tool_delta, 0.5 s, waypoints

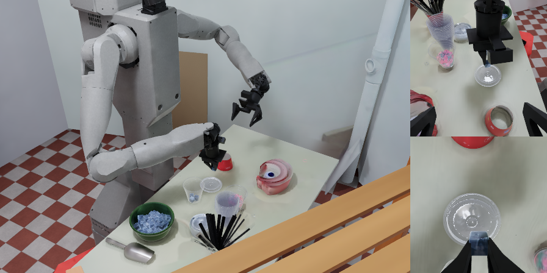R 40 1070 1322, 9 98 16, 91 -2 -40, 15. L 165 920 1466, -47 51 -72, -84 0 55, 90. Camera 1175, 0 56 83, 100 0 0

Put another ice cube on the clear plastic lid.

R491498531501496501497 L500500500500500500501
